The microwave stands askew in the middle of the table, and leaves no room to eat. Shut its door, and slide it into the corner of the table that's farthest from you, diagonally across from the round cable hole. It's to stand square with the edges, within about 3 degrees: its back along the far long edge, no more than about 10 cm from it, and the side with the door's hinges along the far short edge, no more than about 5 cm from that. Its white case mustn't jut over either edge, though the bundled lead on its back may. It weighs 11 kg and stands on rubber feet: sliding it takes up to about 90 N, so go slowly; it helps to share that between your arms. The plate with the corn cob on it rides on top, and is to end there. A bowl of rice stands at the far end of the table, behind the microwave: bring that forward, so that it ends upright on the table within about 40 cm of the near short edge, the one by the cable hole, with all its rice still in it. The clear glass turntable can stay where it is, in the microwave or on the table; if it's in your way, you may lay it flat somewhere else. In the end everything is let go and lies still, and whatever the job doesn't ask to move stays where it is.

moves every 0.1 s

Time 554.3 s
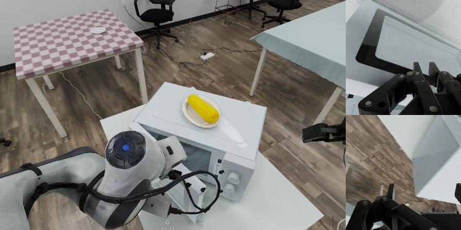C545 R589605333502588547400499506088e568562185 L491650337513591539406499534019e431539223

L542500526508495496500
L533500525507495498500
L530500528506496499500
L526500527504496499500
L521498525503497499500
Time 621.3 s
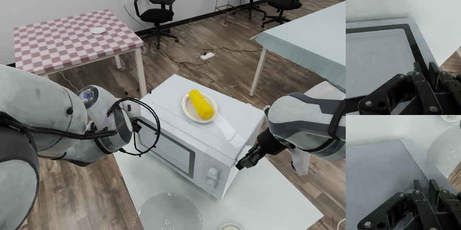C545 R550651344454589500443470424019e591537240 L457655396515585550421480558019e441538273

R498499501 L502496503
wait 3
R495496505501501499500 L505495507502501500500
R489492509502501498500 L509489515504501500500
R481486514503501500500 L514482522506502499500
R473480519505502501500 L519475530508502499500
R444457533510503506500 L540447558515502497500
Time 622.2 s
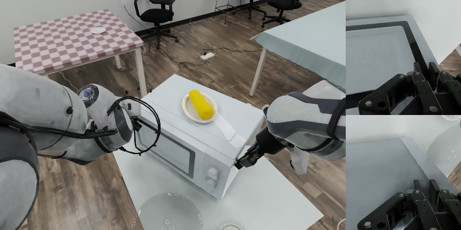C545 R549651345454589500443471423019e591537240 L457654397515585551421479558019e441538273

R414433548515505511500 L561419585523502494500
R414433548515505511500 L561420585523502494500
R500500500500500500500 L500500500500500500500
R500500500500500500500 L500500500500500500500
R503500499 L500503497
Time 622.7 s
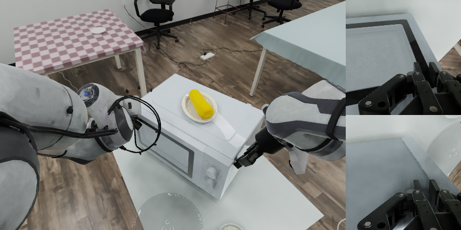C545 R549650345454589501442471424019e591537240 L457653398515584552422478558019e441538273

R503500499 L500503497
R497496503501500499500 L505497505500501500500
R491492508 L509492512501502499500
R483486512503501500500 L514485520503502499500
R475481517504501501500 L519479527505502498500
